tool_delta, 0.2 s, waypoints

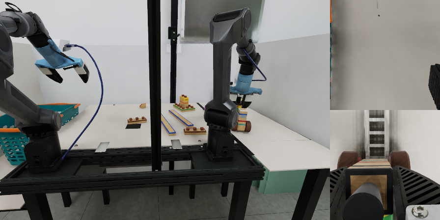R 362 231 766, 7 94 34, 98 -1 -20, 31. L -389 87 684, 3 74 67, 100 -3 -2, 95. Camera 318, 0 31 95, 100 0 0

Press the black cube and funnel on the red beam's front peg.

R500501499500500501530 L500500500500500500501
